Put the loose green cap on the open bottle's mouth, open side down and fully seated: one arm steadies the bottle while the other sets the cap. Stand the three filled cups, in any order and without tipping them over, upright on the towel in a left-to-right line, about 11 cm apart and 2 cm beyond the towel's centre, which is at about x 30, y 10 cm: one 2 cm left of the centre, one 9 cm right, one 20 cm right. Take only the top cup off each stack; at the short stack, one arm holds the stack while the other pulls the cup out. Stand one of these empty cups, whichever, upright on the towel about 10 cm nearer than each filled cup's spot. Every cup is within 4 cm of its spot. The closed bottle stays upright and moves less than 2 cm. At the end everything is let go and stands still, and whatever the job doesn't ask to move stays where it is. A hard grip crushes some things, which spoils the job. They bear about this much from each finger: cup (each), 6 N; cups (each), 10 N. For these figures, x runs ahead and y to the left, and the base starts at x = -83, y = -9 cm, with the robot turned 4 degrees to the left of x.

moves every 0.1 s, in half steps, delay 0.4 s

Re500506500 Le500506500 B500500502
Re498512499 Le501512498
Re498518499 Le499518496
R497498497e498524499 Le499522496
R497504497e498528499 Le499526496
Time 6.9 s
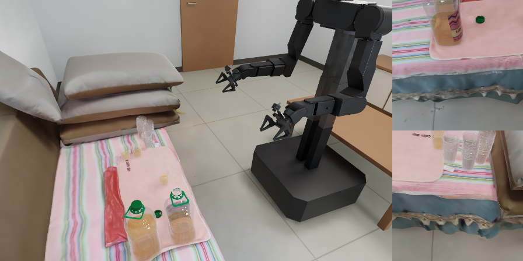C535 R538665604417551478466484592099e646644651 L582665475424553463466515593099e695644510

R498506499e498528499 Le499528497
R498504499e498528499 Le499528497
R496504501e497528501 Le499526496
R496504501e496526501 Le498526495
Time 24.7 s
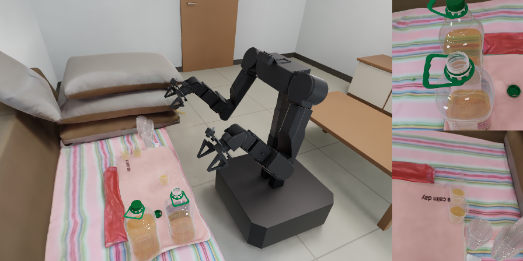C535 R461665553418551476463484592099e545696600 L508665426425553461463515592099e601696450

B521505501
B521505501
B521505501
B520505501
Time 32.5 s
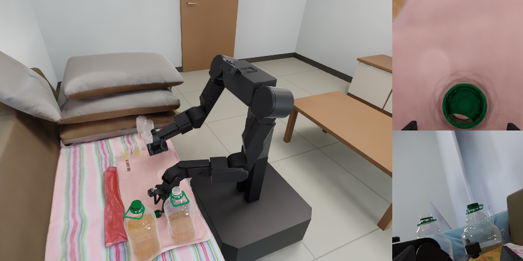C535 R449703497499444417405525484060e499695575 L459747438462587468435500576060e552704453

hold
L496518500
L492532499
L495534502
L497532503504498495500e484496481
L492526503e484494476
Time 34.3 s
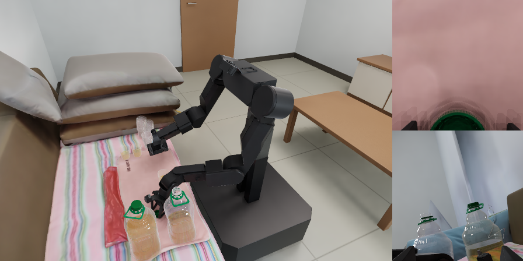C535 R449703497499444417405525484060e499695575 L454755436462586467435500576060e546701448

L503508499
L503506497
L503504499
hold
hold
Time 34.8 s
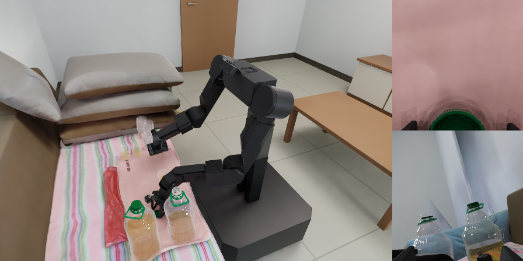C535 R449703497499444417405525484060e499695575 L454756436462587468435500576060e546701447

hold
L499502502500500500473
L500502500500500500473
L499502502500500500486
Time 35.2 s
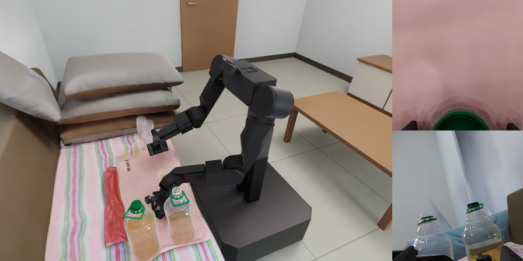C535 R449703497499444417405525484060e499695575 L455756435463587467435500576060e546701447

hold
hold
hold
L497502501500500500506
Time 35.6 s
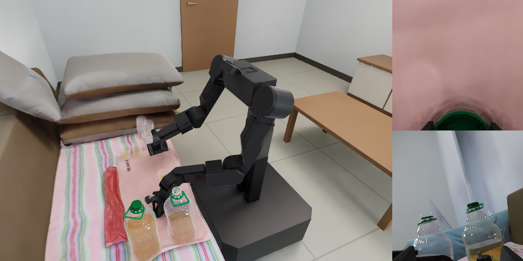C535 R449703497499444417405525484060e499695575 L455756436463587467435500576037e546701447

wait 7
R499494487 L504486506
R500484474 L507468509
R498476467 L498444521511504509500
R501472461494500500500e500508483 L494432530524506514500
R505476465493498501500e493500491 L498424536537504515500e527508476
R512492477498494504500 L495416539541504517500e520506478
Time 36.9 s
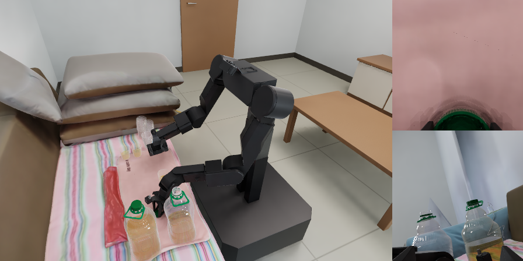C535 R449703497499447416405526485060e499695575 L455755436464588468434501575037e546701447

R503490486 L491412533535506521500
R500490489 L492420542537504520500
R500490489e484492508 L498436536539504516500
R500490489e480488511 L499444540543504515500e514508502
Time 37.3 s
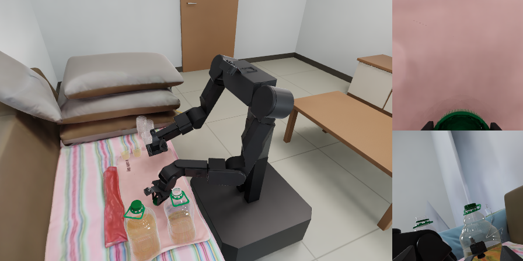C535 R449701493497445416405527485060e499695574 L454742445458590489437480575037e548701446

R504498495505496504500 L497446540543504515500e514508503
R490488503 L498446538541506517500
R490486503495504502500 L498448536542502515500
R494494500e482488512 L500450543544502514500
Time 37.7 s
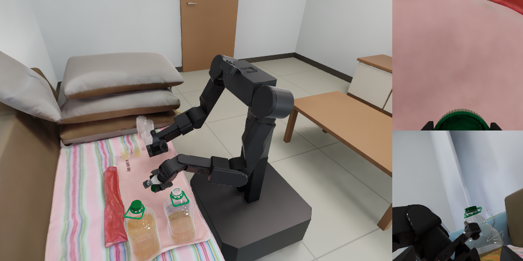C535 R450701492497444417405528484060e499695574 L451728453449584516444453569037e550702445

Re481488514 L496446557547506517500e509508521
R507510499506496502500 L496446552545504516500e507506514
L501454539540504514500
L499452539542504513500
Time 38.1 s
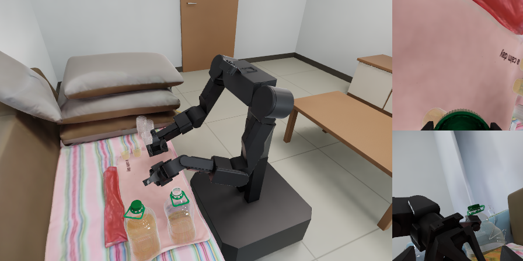C535 R449700492498444417405526485060e498694575 L450718460442570541452430553037e551702446

L498452547545504512500
R503506499 L495448554546506514500e503506525
Re487492510 L499458545543504511500e508506512
R499504502e487490512 L504478534532504507500
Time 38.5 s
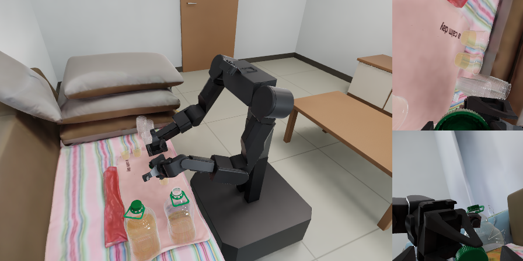C535 R449700492499445417405526484060e495692577 L449707470439547563463412529037e551703449

R501504503 L504494521520502504500
R494496500 L503506510509500499500e508506507
R494496498 L505508509e506504500
L506510502
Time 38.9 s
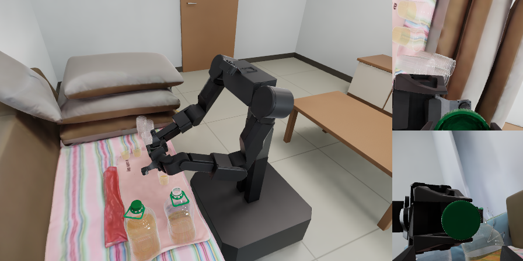C535 R449700491498443418405526485060e495692577 L447695479438521576473404504037e551703454

L504510502
R503504499 L504510502
R502504501 L504510502
R502504501 L504508502
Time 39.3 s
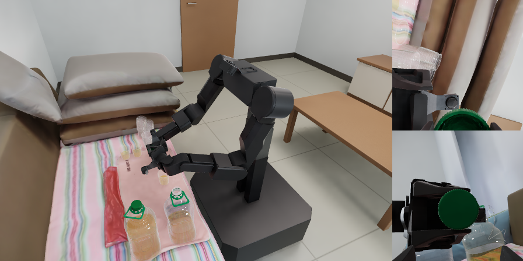C535 R449700492499445417405526484060e494691578 L447693481439512578475403496037e551703455

R502504501 L502506501
R502504501
hold
hold
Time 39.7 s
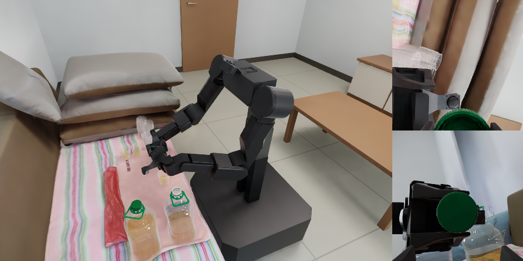C535 R449700491499444417405526484060e494691578 L447693482439512578475403495037e551704455

hold
R500492489
R498484478
R499474470498500499495
R499470465496500498495
R502472464
R504476463494500500500
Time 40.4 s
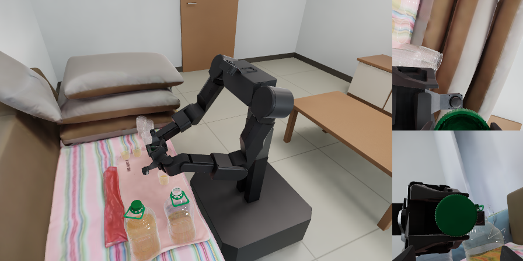C535 R449699490499446416405526484060e494691578 L448693482439512578475403495037e552704455

R501476466494500500500e495504481
R499476470493502501500e492502484
R506486474
R506492485
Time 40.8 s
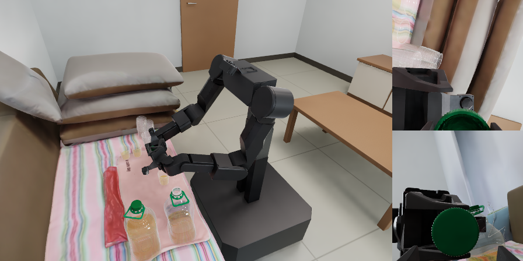C535 R449696487499448415405527485055e494691577 L448694482439512578475403495037e552704455

R503496488
R503498488
R503498488
R503498488
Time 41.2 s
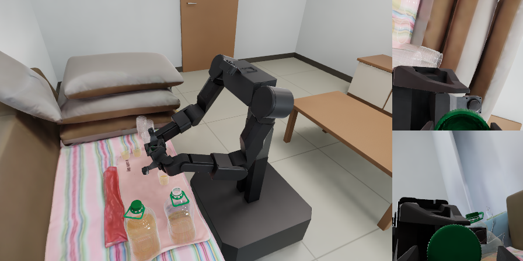C535 R448693484498446416404526486055e493691576 L448694482439512578475403495037e552704455

R503498488
R504498491
R503500493
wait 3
R500502500500500500476
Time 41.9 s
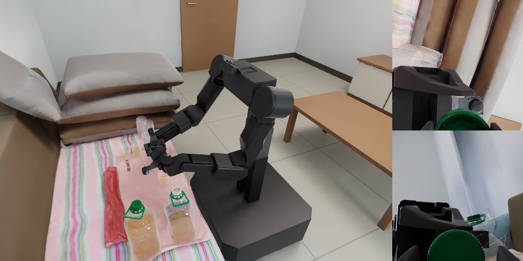C535 R449692482499445417405526485055e493691575 L448694482439512578475403495037e552704455

R500502500500500500476
R500504500500500500487
R500504500500500500492
R500502500500500500492
R500502500500500500493
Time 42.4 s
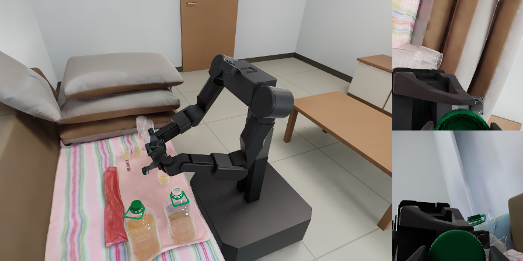C535 R449692482499445417405526485043e493692575 L448694482439512578475403495037e552704455

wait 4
L500502500500498500518
L500502500500498500518
L502504501500500500512
L502504501
L502506501
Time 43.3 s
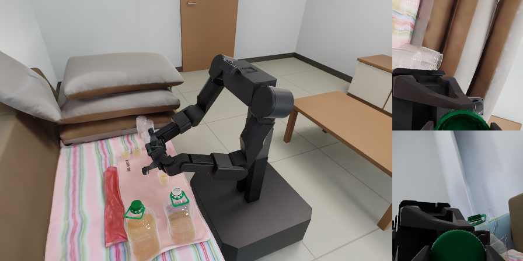C535 R449692482499445417405526485038e493692575 L448694482439512578475403495040e552704455

L500504500
L502504501
L513502484
L526498467
L543498453487498510500
L552500441477496519500e563508431
R502488494514496503490 L559506451465498527506e573508426
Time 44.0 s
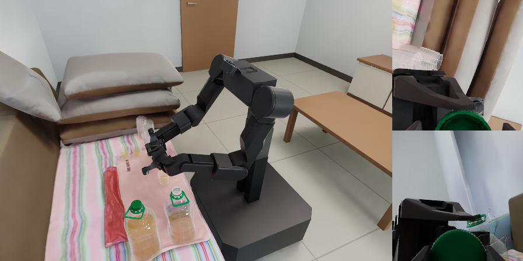C535 R449692482499445417405526485038e493692575 L448694482439512578474403495054e553704455

R504476491529494509490 L560508464454500533506
R510456497532492517490 L557506476455498536506
R510458506537492520490 L560504481457500537500
R510462506541490521490 L561508473456500534505
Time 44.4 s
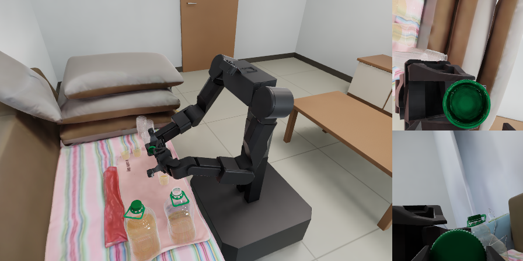C535 R449692481499447415405527485038e493691575 L455693474436514576483402504055e560705449

R514456497539488520490 L560510470454500533500
R515454491537488521490 L558508474455500536506
R516460492537488521490 L557508476456500534500
R518468488537490520490 L560510475457500532505
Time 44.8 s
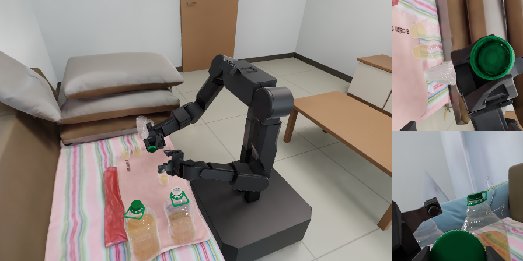C535 R450687477506470405404524486038e491688580 L466694469431520569508407535062e575705441

R518468483537490520490 L559506472456500534500
R530468463537490520490 L558506470456500534505
R538470444537490520490 L557506467458498535500
R554478425534486516490 L551506465456498534505
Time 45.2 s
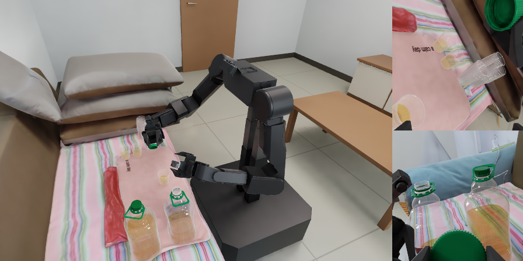C535 R452681474514495401403518485038e484681585 L476695464425522562527425560067e588703435

R563486409533486515490 L550506462459498533500
R569492399533484515490 L543502457458498535505
R568494402534484516490 L542504455456496534500
R556496406536488517490 L544504434474476522509
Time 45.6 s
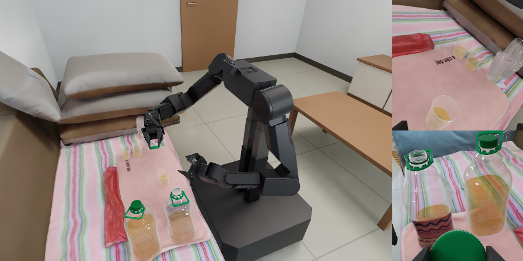C535 R456677466516531406401510486038e474673581 L488696460418519554545462581073e603698430

R556498406534488516490e478478368 L550502415495456513508
R554504405535490514490e486472365 L545504404502448512511
R547510407537492511490 L533502403506448513507
R533510425532492513490 L517498399503446514511
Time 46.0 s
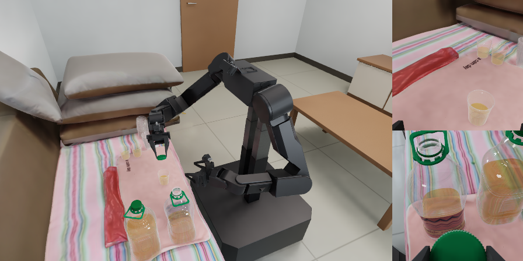C535 R466677450519554418402506481038e467670564 L495697454414514549549496587077e613694429

R520506441524496510490 L512502397504446512508
R504514474516500504490 L490508423505452509506
R495514491506502500490e486470492 L469514440503456503500
R490510504e479470509 L452504463503466503500
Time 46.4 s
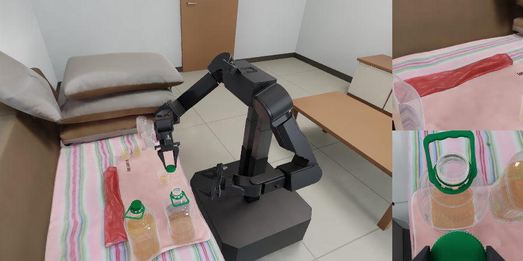C535 R478677430518576438404501473038e463663536 L505698433401506513514502599092e627691442

R483508510504502506490 L447492476502476505500
R477510514 L467496491502488505500
R481516516 L484502502e478514517
R487510510 L493506501
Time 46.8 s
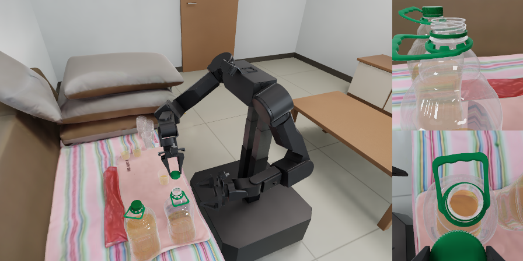C535 R483677422518581444404501470038e463657525 L503699417402502480480502598098e624695453

R494506504 L494504498
R499506502 L495502496
R499506502 L495502496
R499504502 L495500496
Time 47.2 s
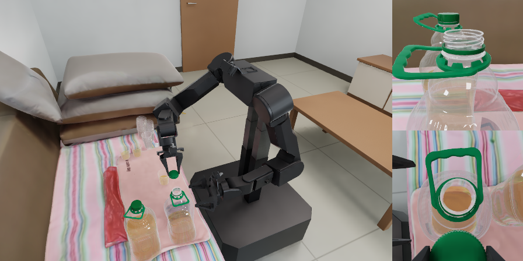C535 R481677423516582445404500472038e461654526 L499698415404500473473501596098e617699458

hold
hold
hold
hold
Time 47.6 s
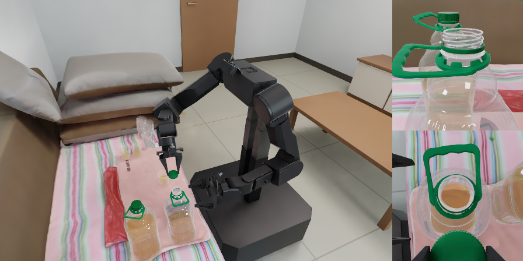C535 R480677423516582445404500472038e461654526 L498698415404500472472500596098e616699458

R504504484494500498490 L486502497
R508506469489500495490 L471502492
R512510460489500495490 L458502491
R519514454487500495490 L456502493
R534514449485496494490 L456506497
R538514449486496492490 L458506496
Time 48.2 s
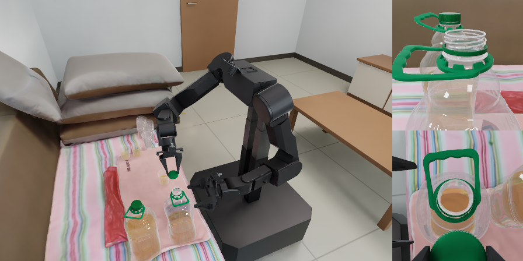C535 R480677422516580442404500472038e461654526 L497698414404500472472500596098e614700458

R527520466493498495490 L464506498
R521528481e508504482 L468506498
R518518488e503500488 L480506501501502498463
R514508493 L492504503501502498463
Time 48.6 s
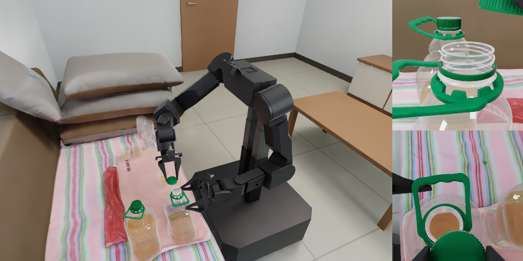C535 R480678415517573434404499474038e463656524 L488698412404500472472501596098e606703455

R510498491 L500504506500502500476
R511496489 L501506503501500498495
R510496491 L501508503501500498495
R510496491 L501506503500500500495
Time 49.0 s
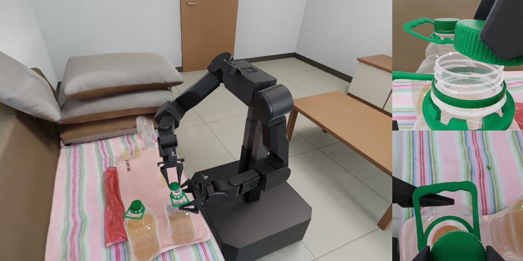C535 R482683413518573434404499473038e464657522 L484698411404500472472500596076e601704453

R513496490 L501506503500500500505
R510496491 L501508503
R507498494 L499506502
L499504502
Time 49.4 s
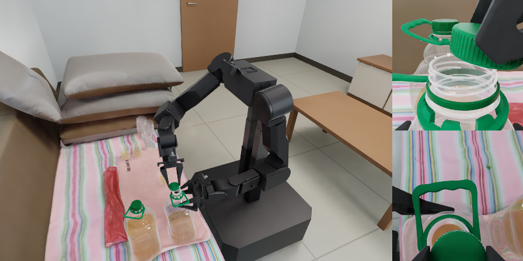C535 R482683413518573434404499473038e464657522 L483697411404500472472500596067e601704453

L499504502
L499504502
L499504502
L499504502
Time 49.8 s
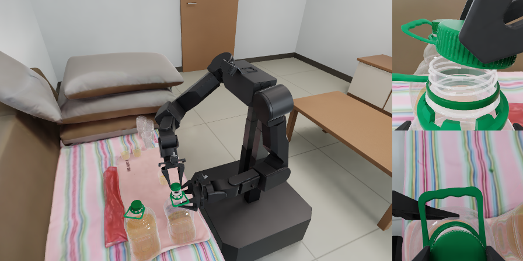C535 R484682412519572433404499472038e464657521 L483697411404499472472500596067e601704453

L500504500
L500504500
L500504500
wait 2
R501506498
R502510496
R502512496
R502512496
R504512495
R504512495
R504514495504500502490e497490492
R503516499507500503490e495484491
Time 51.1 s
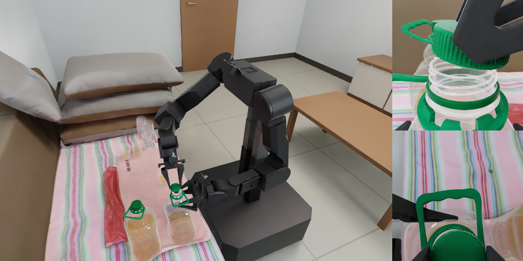C535 R483682411519572433404500473038e465657520 L483697411404499472472500596067e601704453

R500520504518498508490
R500520504525498508490
R499518502517498507490
R498506499505500504490
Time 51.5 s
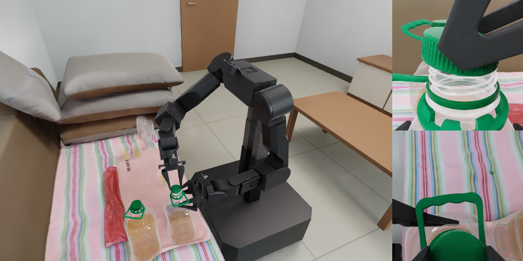C535 R484683410519572433404501473038e465656519 L483697411404499472472500596067e601704453

R495504502
R497504503
R497506503
R498506504
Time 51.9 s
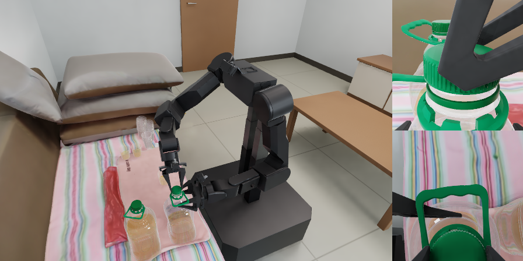C535 R484685410518579441404501472038e465653516 L483697411404499472472500596067e601704453

R497504503
hold
hold
R497502501
R497504501
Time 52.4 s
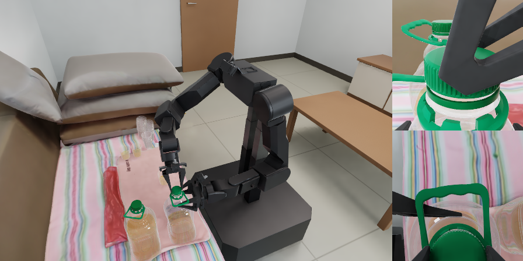C535 R484686410517579442404501472038e465653516 L483697411404499472472500596067e601704453

R497504501
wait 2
R500506500502500501490
R500510500504500502490
R500512500506500502490
R498512499506500500490
R498512499
R498510499
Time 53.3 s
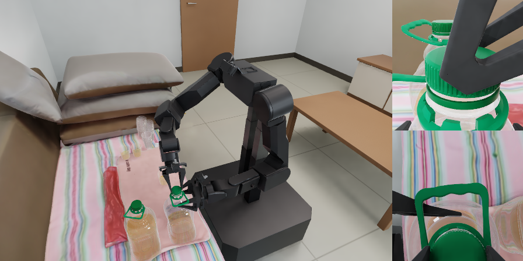C535 R484686410517580442404500472038e464652515 L483697411404499472472500596067e601704453

R498508499
R498508499
R498508499
R498508499
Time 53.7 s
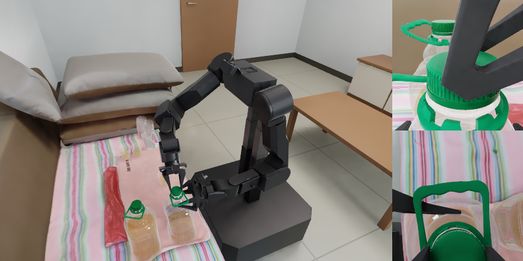C535 R484686410516581444404500472038e465652515 L483697411404499472472500596067e601704453

R500508500
R499508502
R499508502
R499508502
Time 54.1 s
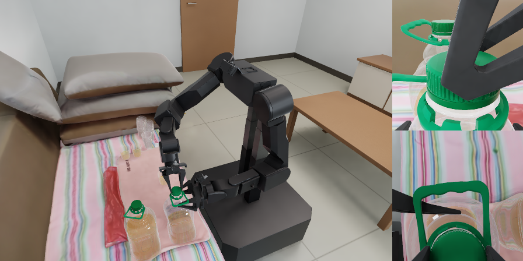C535 R484686410516581444404500472038e465652515 L483697411404499472472500596067e601704453

R499506502
R497506501
R497506501
R497506501
R499504502
R497504501
R497504501
R497504501
R499504502
R499504502
R499504502
hold
R500504500500500500521
R500504500500500500521
R503500499500500500515
R508490497
R508490497
R503492497
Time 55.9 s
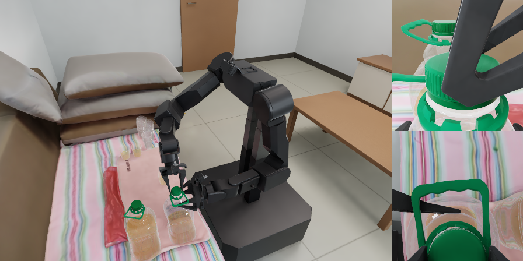C535 R484687410516582445404500472043e465652514 L483697411404499472472500596066e601704453

R505494498
R501476509 L500502500501500498523
R497460518 L500502500501500498523
R494444530 L521498507499500502515
R477440545 L544490514
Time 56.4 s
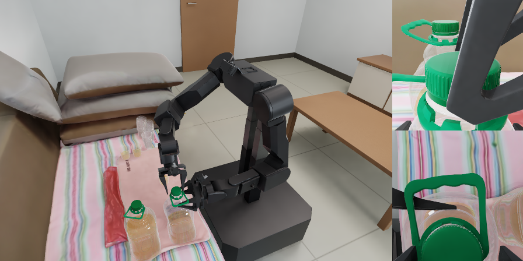C535 R483688411516583446404501473057e465652514 L483697411404499472472500596066e601704453

R474458569489516506500 L571494523
R484480586483530510500 L580484520
R508516612481532509506 L571484533497502501500
R526542621480532507506 L558486543499504497500
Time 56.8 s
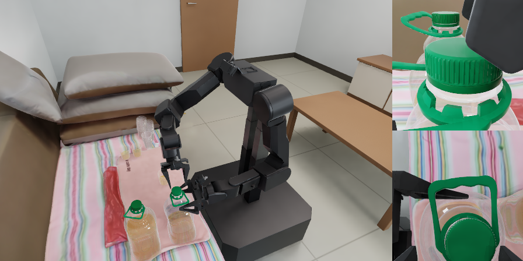C535 R485682414518583447404502471057e463652518 L485700412404502472472500596088e603703454

R531542623481532505507 L521494560499512487500
R530542622481534505500 L491500574500518478500
R530542621480534507505 L464498587501524477500
R532548621482534506500 L457496588500522478500
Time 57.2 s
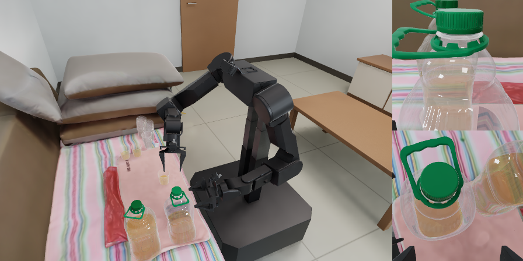C535 R479678430496576435400492496061e462659535 L500702417404504473473500596088e617699460

R530550622485534505505 L447494586501522481500
R526548621485534505500 L444496589504522480500
R523550622485536505506 L440494583502520479500
R521554621486536503500 L438494578502520479500e427530483
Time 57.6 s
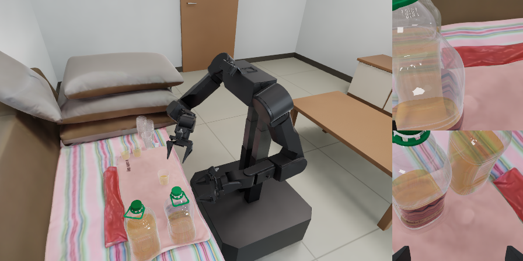C535 R480684453470563429405486527067e471675557 L500708431405526485485503599088e620697461

R522556619487536501505 L426494575502518484500e413532481
R518554620486538503500e612524600 L420500573499518482500
R518554620485540505505e613514594 L412512566498512480500
R511552626487542505500 L398506568500510485500
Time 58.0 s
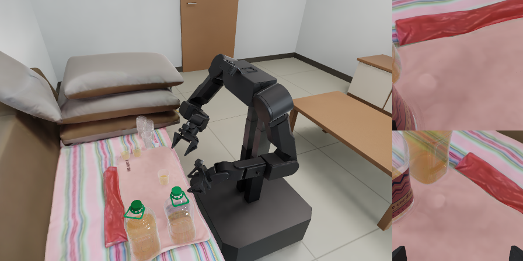C535 R481690476446549432418486555073e487686577 L492713448412547499500501600088e610701461

R506552622489540506505 L392506564498510484496e369514487
R504556621490540504500 L394508558497510481500e367506471
R508550601494534504500 L396510559495514481495
R507540583498526504500e579488545 L397514555497512481500
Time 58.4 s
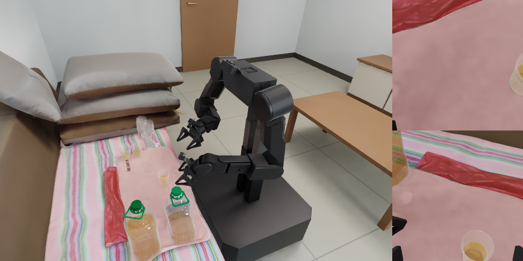C535 R484696498426535443438494578079e508690594 L478716461421561508511501599088e592706460

R500524548499514502500e557492530 L396512563499512482500e366478490
R502520527503508499500 L398512560498510480500e364468479
R501512503e508504501 L436506534496510488500e412476472
R497510503 L453502530499506493500
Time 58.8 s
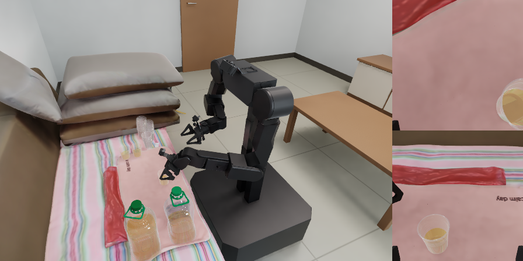C535 R485703518412526461460502591082e521688605 L459720471432573511517501599083e567706457

R497510503e504502502 L478500521e466488484
R497510501 L464502524500504494500e445478482
R499508502 L469486513498506499500
R502506501 L477488497
